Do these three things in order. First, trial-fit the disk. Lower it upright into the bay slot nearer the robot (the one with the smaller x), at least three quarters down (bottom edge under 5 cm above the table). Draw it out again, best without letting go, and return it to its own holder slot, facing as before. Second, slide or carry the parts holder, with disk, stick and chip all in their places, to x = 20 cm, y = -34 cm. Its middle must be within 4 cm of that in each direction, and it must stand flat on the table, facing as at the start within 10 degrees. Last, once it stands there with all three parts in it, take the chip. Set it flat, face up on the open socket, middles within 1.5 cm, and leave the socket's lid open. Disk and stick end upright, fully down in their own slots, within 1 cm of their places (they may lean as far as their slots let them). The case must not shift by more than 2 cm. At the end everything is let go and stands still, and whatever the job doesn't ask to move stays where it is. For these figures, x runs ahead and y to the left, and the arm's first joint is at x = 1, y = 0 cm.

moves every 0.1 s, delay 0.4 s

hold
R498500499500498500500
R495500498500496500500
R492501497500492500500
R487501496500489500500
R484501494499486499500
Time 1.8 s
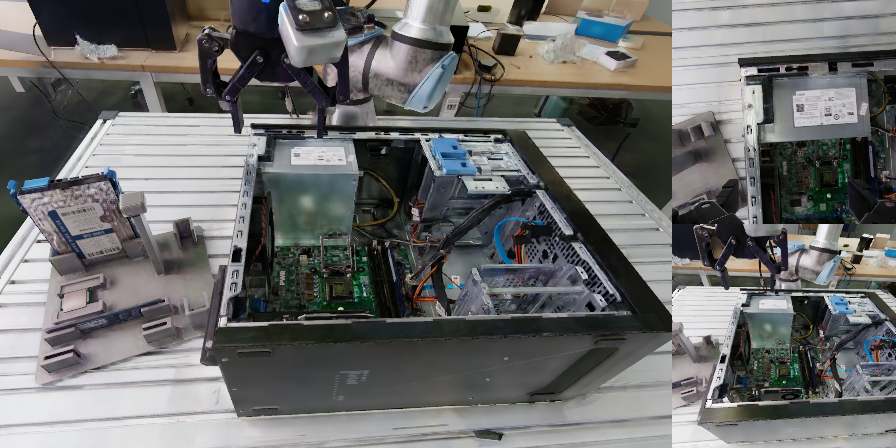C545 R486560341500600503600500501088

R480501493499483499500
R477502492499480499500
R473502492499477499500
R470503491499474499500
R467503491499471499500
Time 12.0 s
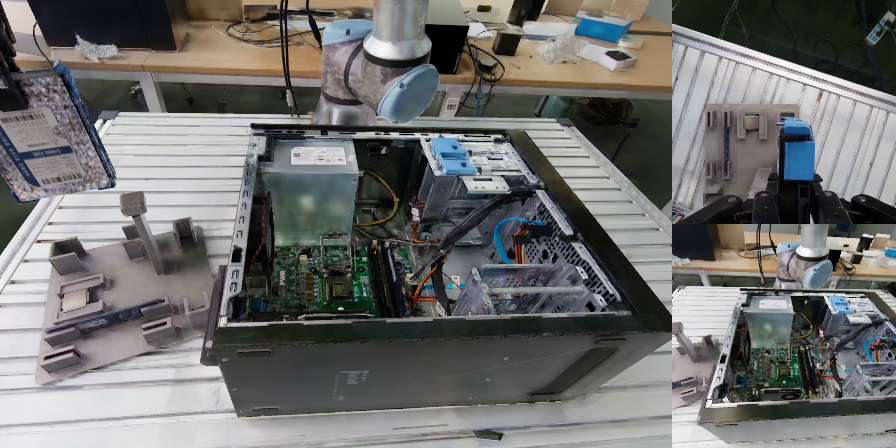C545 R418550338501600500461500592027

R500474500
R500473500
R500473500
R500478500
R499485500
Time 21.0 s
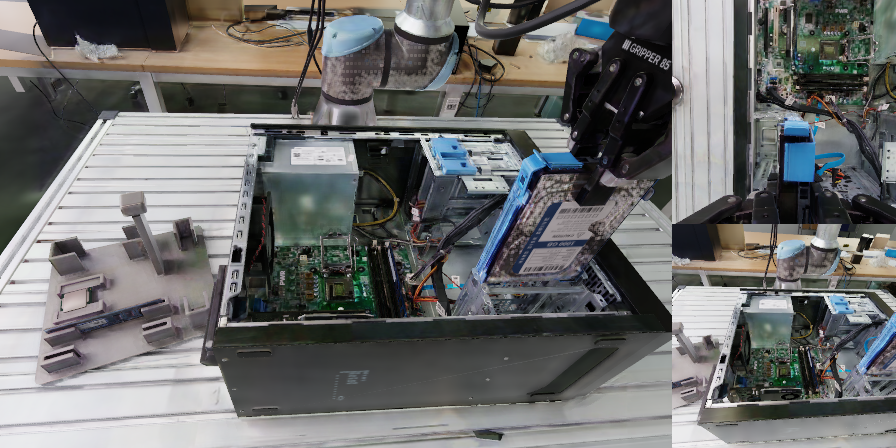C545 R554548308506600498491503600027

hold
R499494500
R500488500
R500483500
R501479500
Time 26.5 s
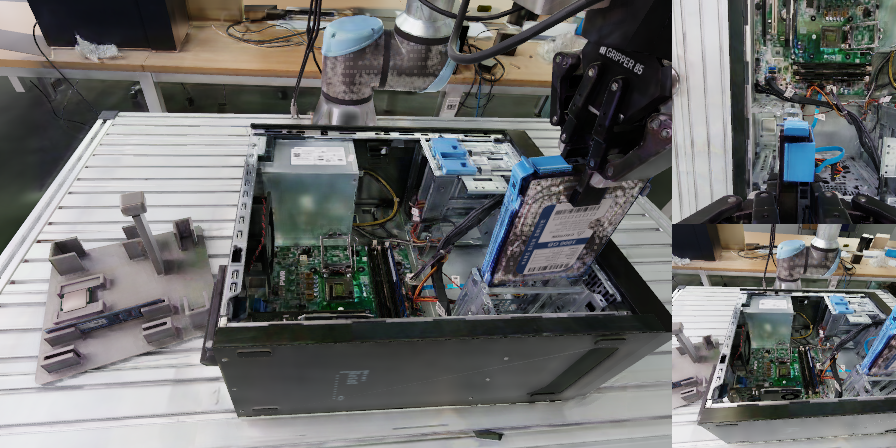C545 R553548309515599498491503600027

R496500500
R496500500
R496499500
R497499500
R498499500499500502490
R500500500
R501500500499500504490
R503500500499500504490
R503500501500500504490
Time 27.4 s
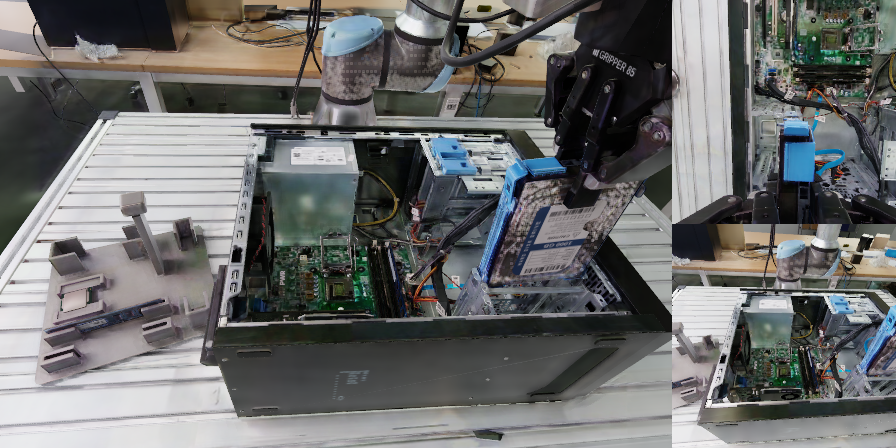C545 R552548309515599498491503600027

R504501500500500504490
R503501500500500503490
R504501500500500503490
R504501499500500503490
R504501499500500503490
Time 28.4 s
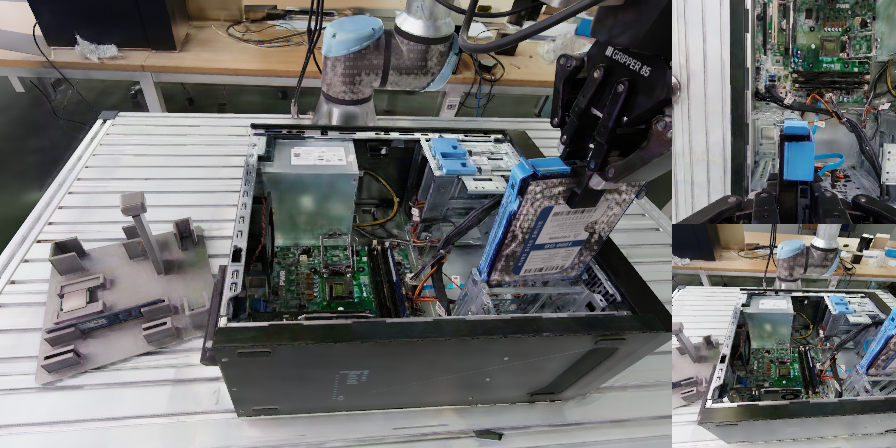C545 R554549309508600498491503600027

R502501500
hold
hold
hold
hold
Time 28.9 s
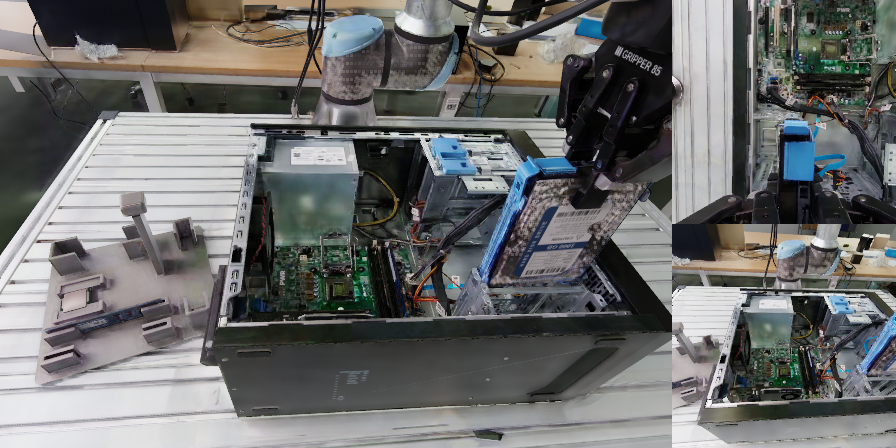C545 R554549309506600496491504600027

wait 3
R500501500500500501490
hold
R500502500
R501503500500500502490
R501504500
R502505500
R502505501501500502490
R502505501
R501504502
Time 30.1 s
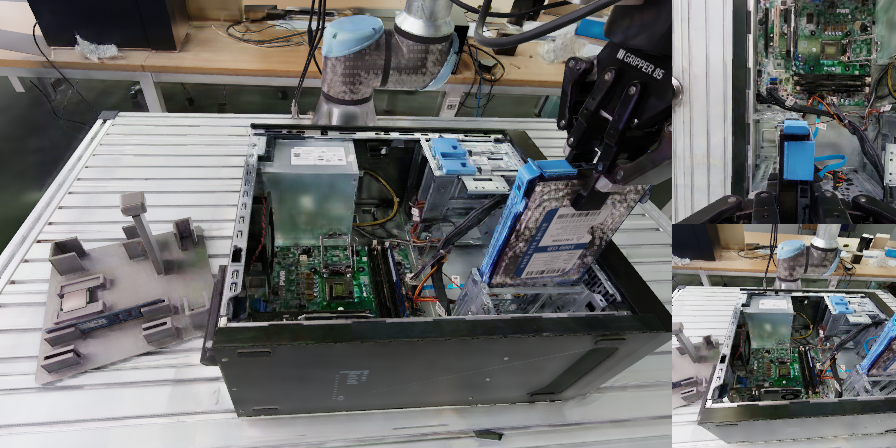C545 R555550309504600496491504600027

R502504502
R502504502
R502504502
R502504502
R502504502
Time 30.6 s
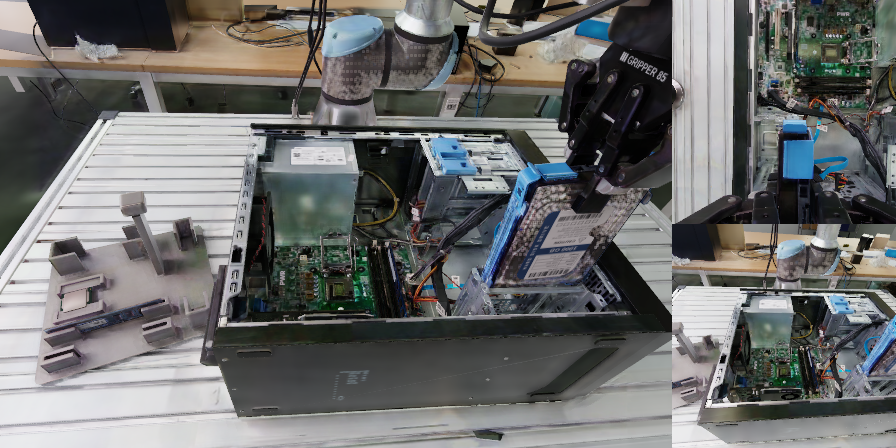C545 R555550308503600496491504600027

R502503502
R502503502
R502503502
R502503502
R502503502
R502503502
R501499502
R500495502
R500495502500500501490
R500495502500500503490
R499495500499500505490
R499496500499500506490
R499497500499500505490
R500499500500500504490
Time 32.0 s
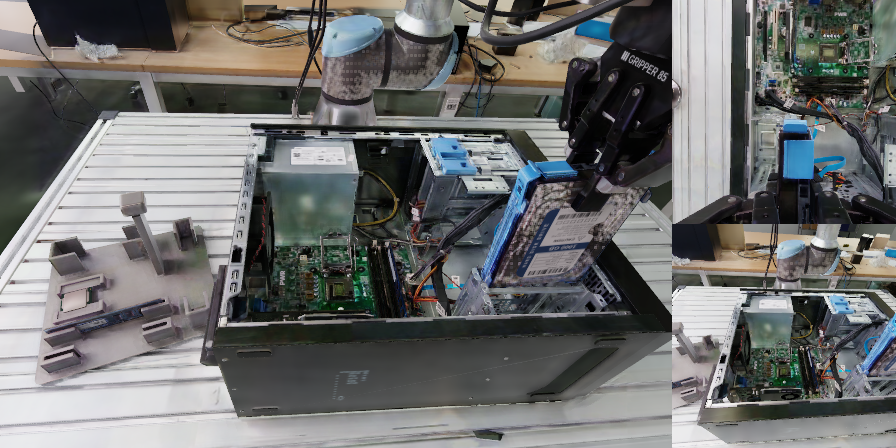C545 R555550309502600497491503600027

hold
hold
hold
hold
hold
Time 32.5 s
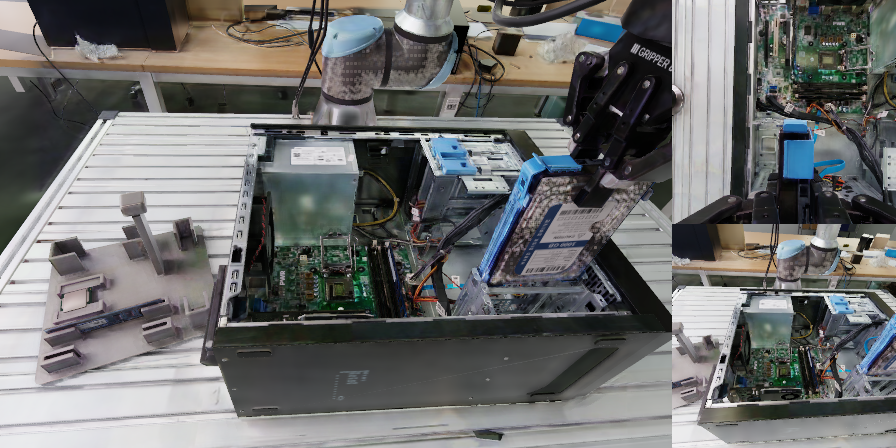C545 R555549309497600496491503600027

hold
hold
hold
R500499500500501502490
R499500500
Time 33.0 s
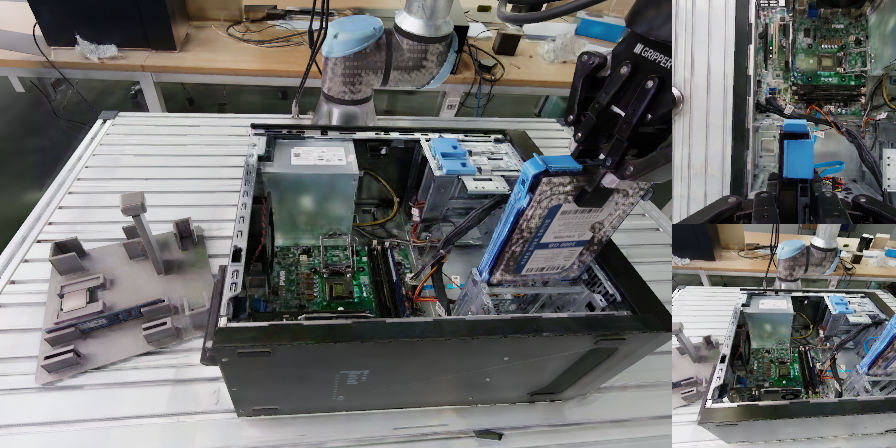C545 R555549309496600497491503600027

R499501500499501503490
R499502500499500503490
R500503500499500503490
R500504500
R500504500500500502490
R500505500
R500505500500500502490
R500505500
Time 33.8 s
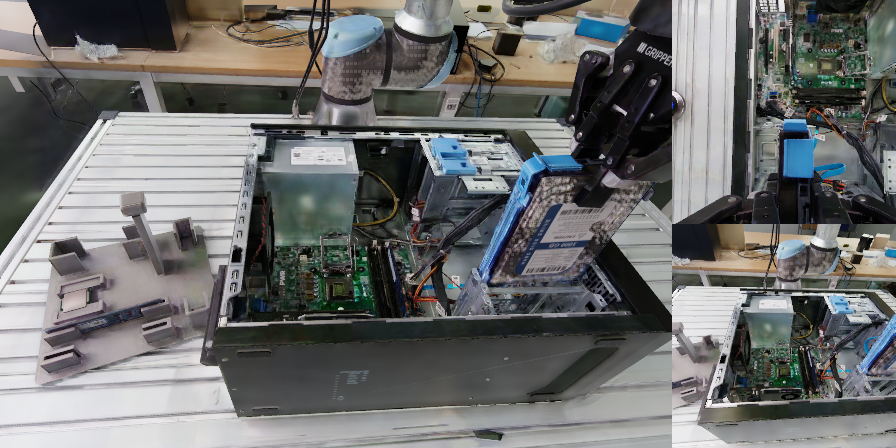C545 R555549309493600496492504600027

R500505501
R501505501
R501504501
R501503501
R500502500
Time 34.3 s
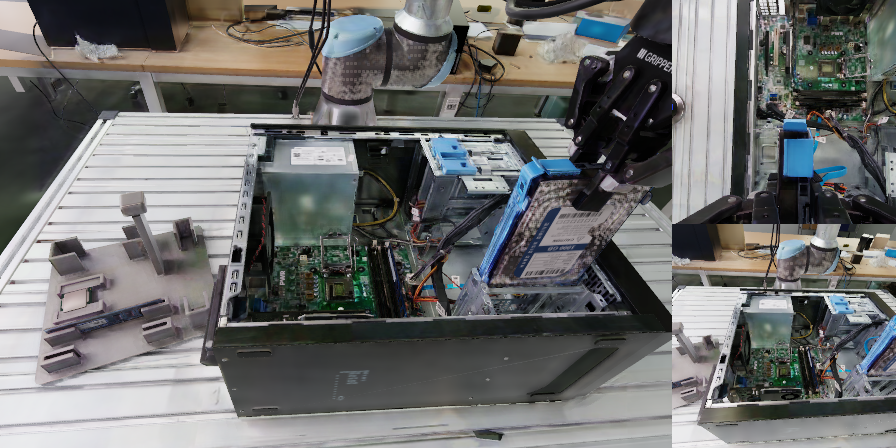C545 R555550309491600496492504600027

hold
hold
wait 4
R501503500500500501490
R503506500500500502490
R504509501500500503490
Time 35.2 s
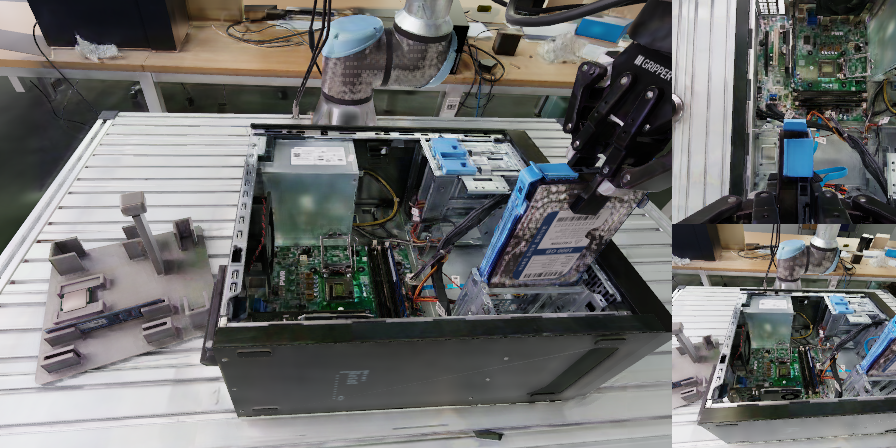C545 R555551309491599496491504600027

R505512501500500504490
R505515501500500504490
R505517501500500503490
R504520501
R503521500
R502523500
R501524500
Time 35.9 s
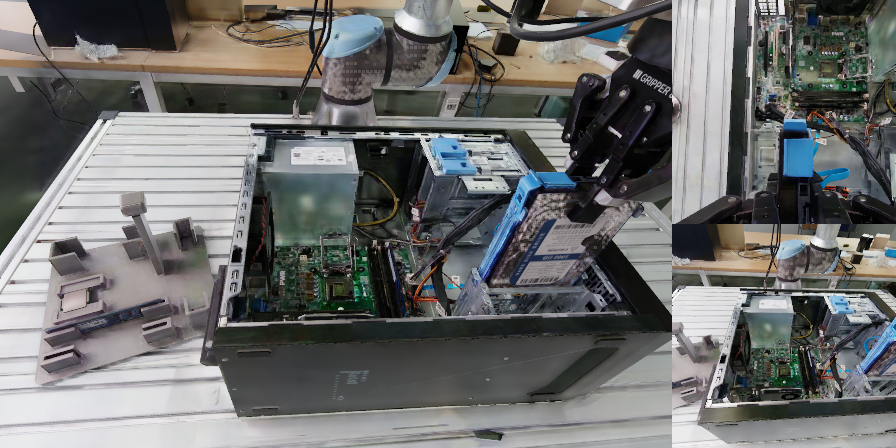C545 R556554309488599496491503600027

R501519500
R501519501500500498490
R501518501500500497490
R501518501500500495490
R501518500500500495490
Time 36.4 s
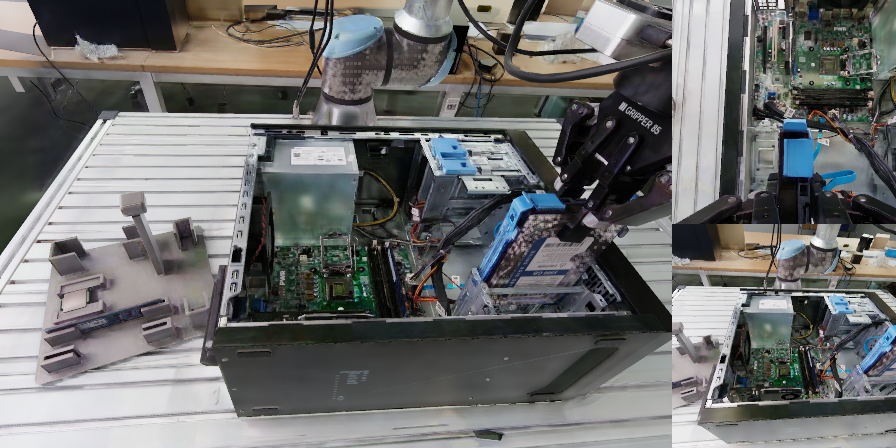C545 R556561309487599496491503600027

R501517500500500495490
R501516500500500495490
R501513500501500496490
R501512500501500496490
R501511500501500497490
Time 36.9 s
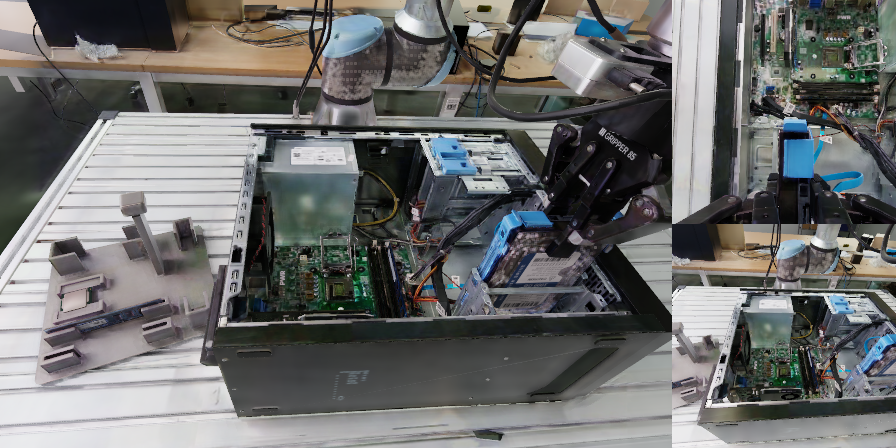C545 R556566309491599496491503600027

R501510500
R501510500500500497490
R501509500
R501508500
R501507500
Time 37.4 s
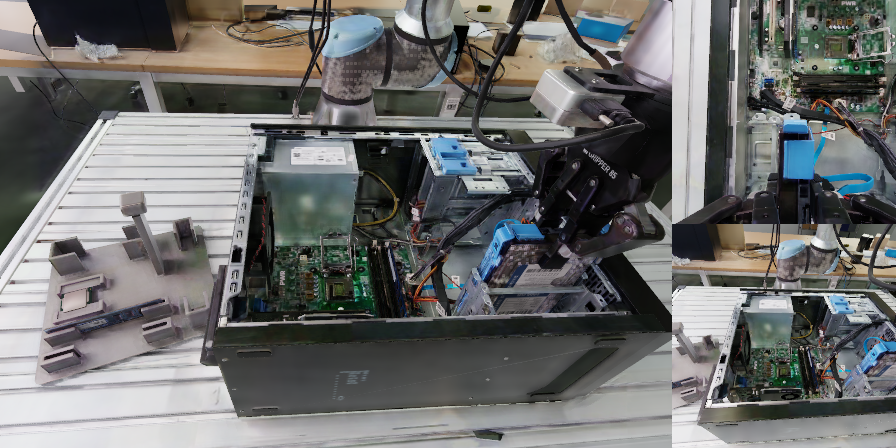C545 R557570309495600497491503600027

R500507500500500498490
R500506500
R500505500
R500505500
R501504500500500498490
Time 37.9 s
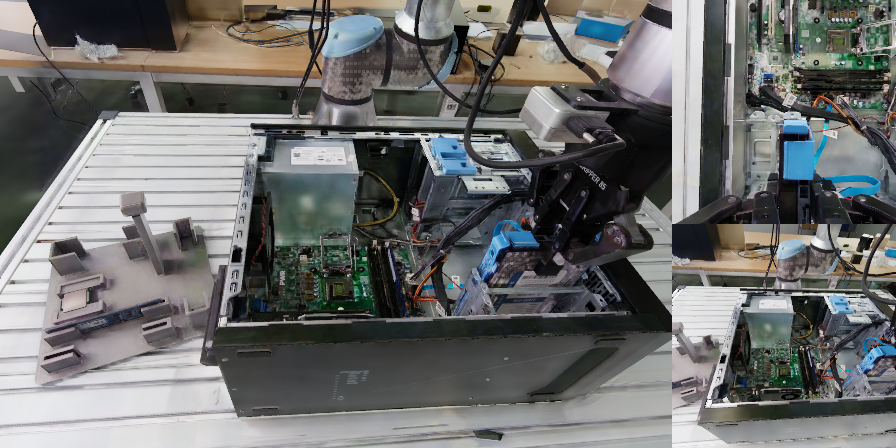C545 R557573309497600497491503600027

R501504501
R501504501
R501504501
R501504500
R500504500500500499490
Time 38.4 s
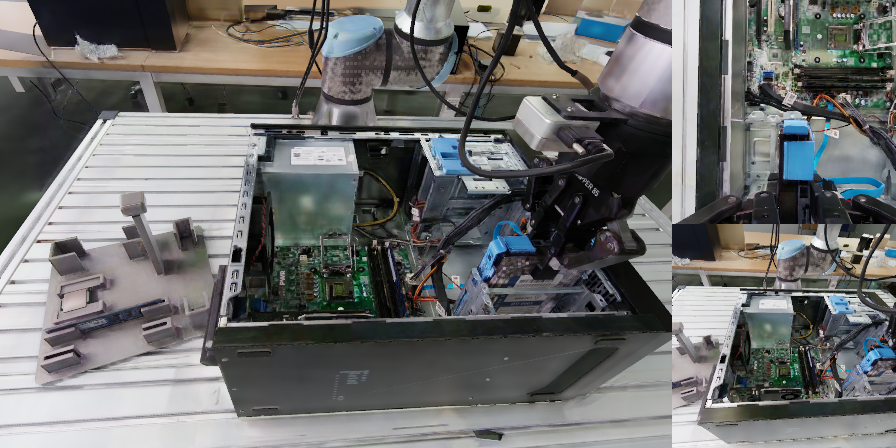C545 R557574309498600497492503600027

R500504500
R500504500
R500504500500500498490
R500503500
hold
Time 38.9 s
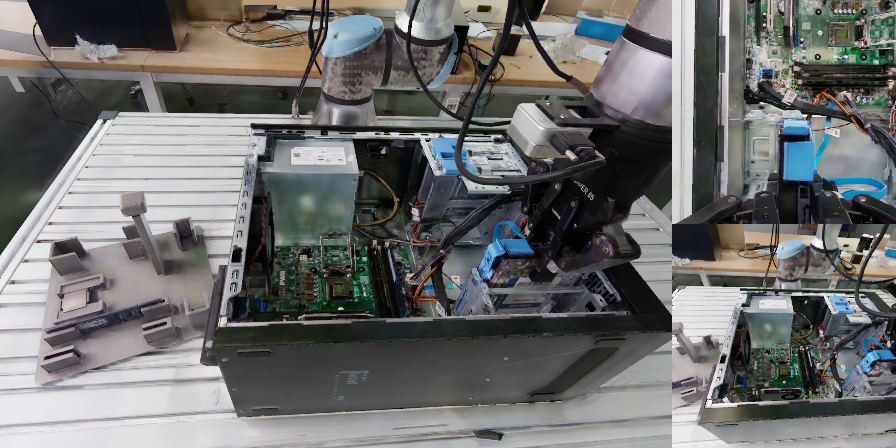C545 R557575309500600497492503600027

hold
hold
hold
hold
hold
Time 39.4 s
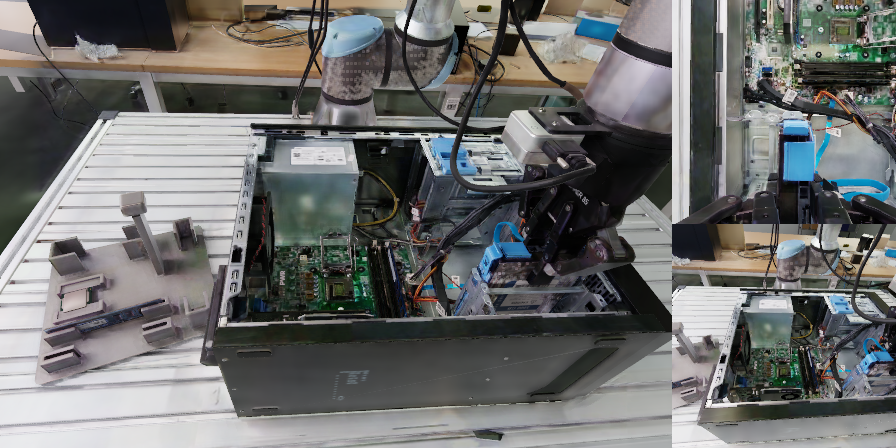C545 R557576309501600497492503600027

R501493500
R501487500
R501481500
R500476499
R500474500
R500473500
R500475500
R500475500
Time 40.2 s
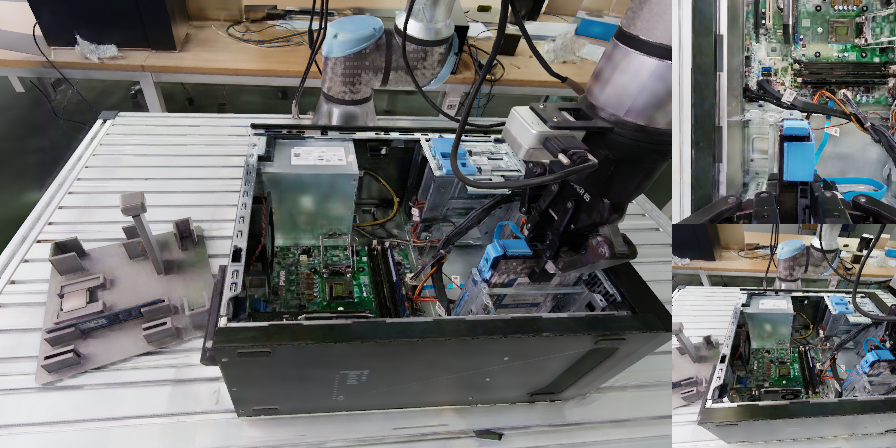C545 R557574309501600497492503600027

R500475499
R501474499
R501473499
R501473499
R501473500
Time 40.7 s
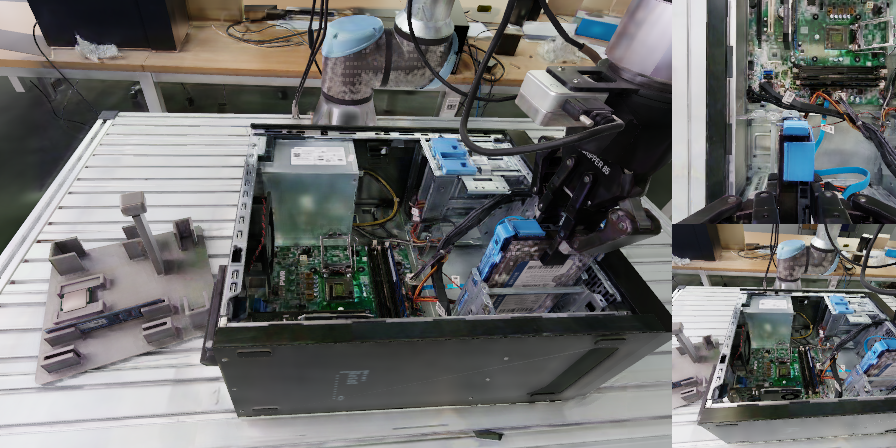C545 R557567309501600497492503600027

R500475500
R500475500
R500475500
R500474500
R500473500
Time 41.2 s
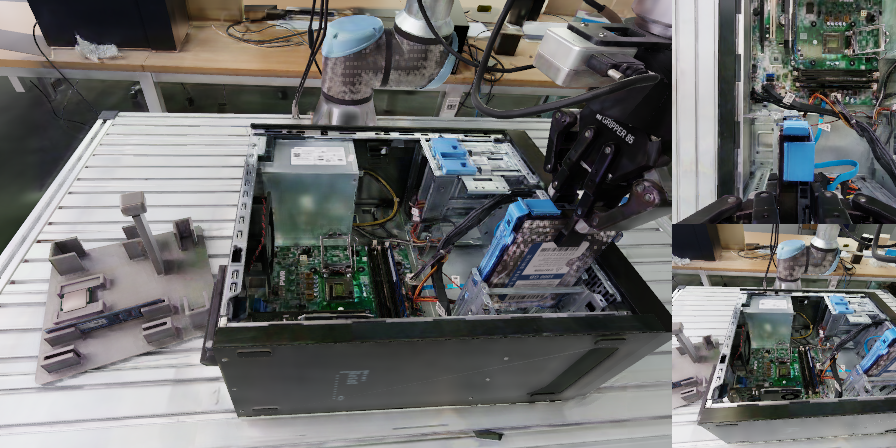C545 R557560309501600497492503600027

R500473500
R500473500
R500475500
R500475500
R500474499
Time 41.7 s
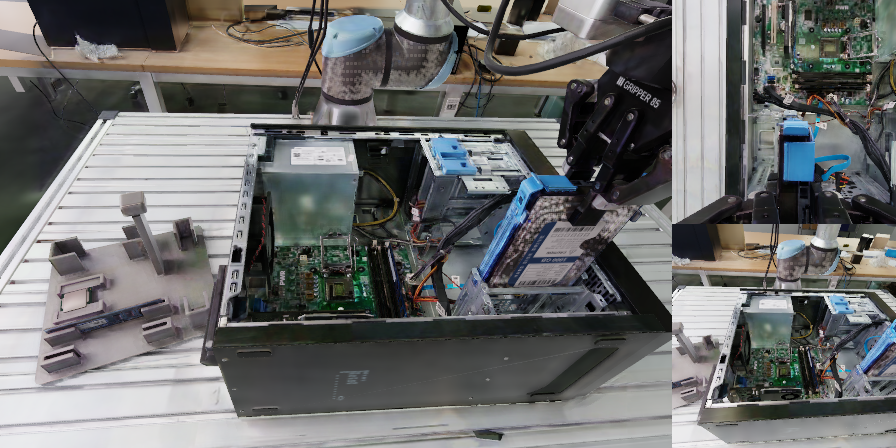C545 R557553309501600497492503600027

R500474499
R500473499
R500473500
R500473500
R500475500
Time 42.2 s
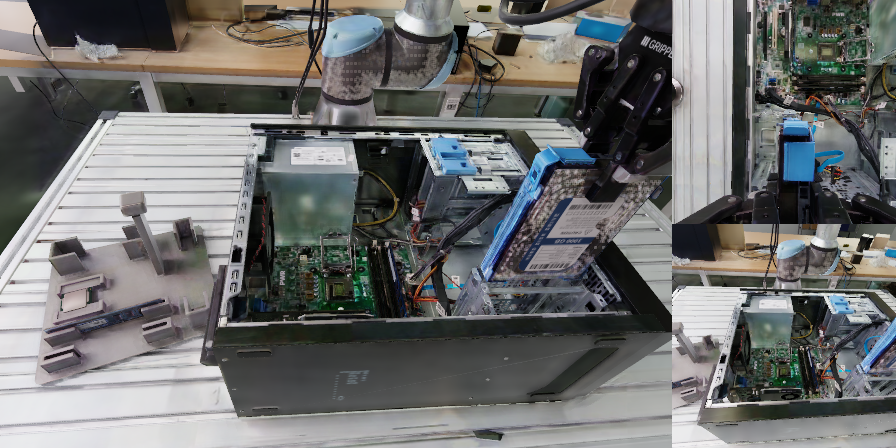C545 R557546309501600497492503600027

R500481500
R500486500
R500491500
R500494500
R500496500
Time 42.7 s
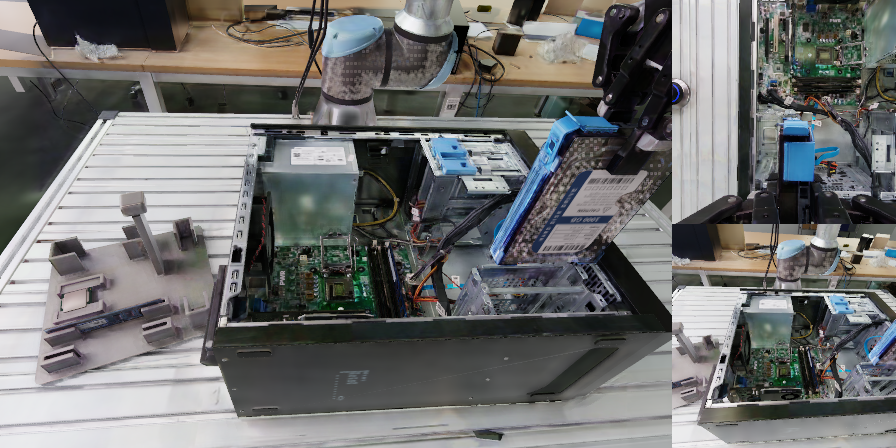C545 R557540309501600497492503600027

R501497500
R500498500
hold
hold
hold
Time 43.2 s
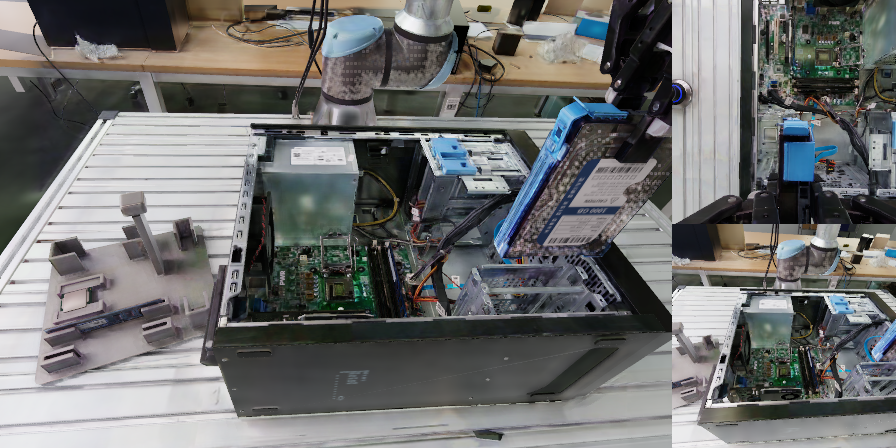C545 R557537309501600497492503600027

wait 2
R497500499
R487500496
R471501491500498501490
R451501487501497501490
R430501483501496501490
R409501481501494500490
R391502482501493500490
R374502486501492500490
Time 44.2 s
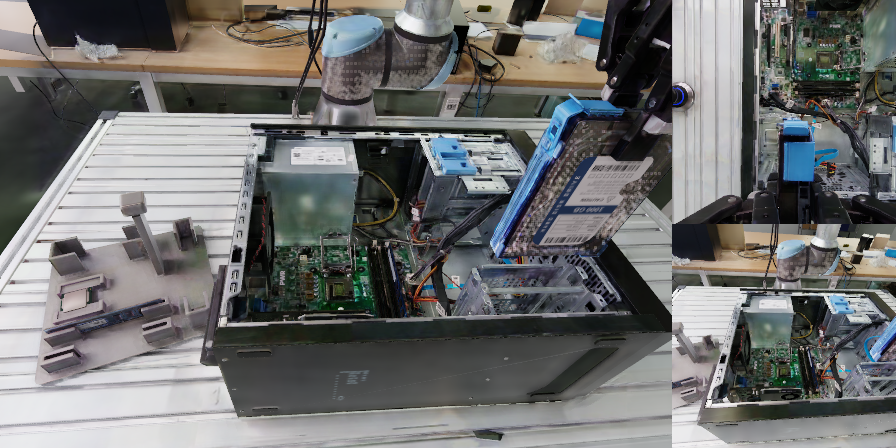C545 R553537308501600497491504600027

R399503491501494500490
R389503497500493500490
R380503505500493500490
R363503513500492500490
R389502514500493500490
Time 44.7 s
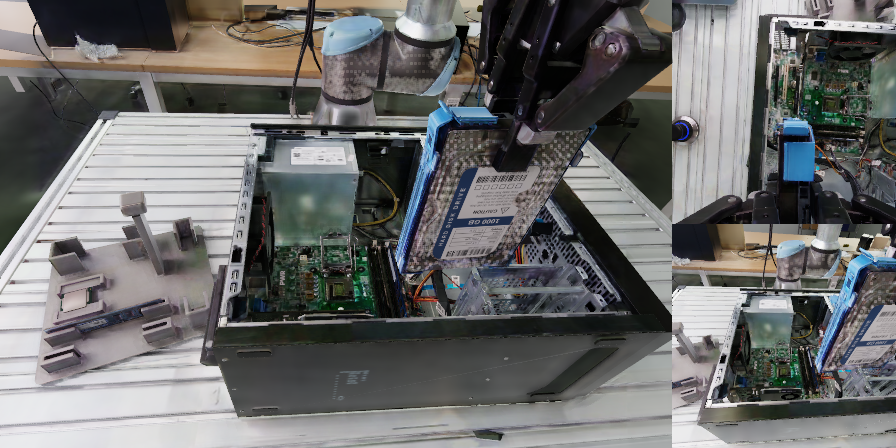C545 R523537302501600497484503599027

R382501522500493500490
R378501532500492500490
R403501528500494500490
R395502537501493500490
R392502546500493500490
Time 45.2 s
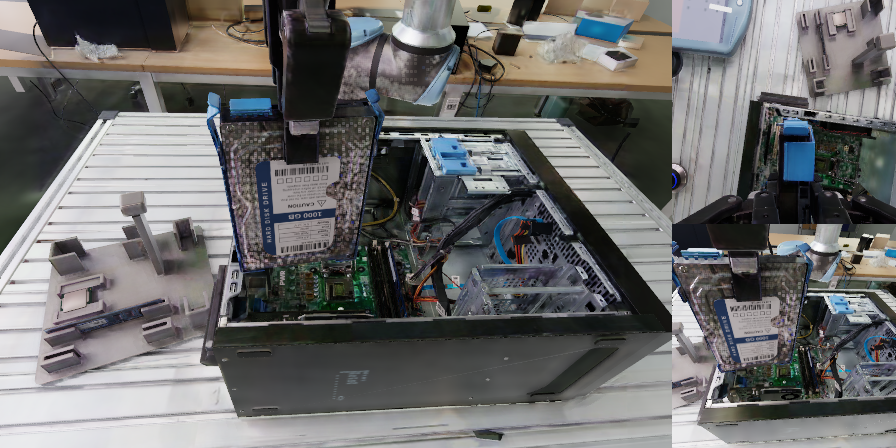C545 R488537304501600497477503597027

R385502555500492500490
R409501546500494499490
R412501551500494499490
R418501553500494499490
R421501556500494500490
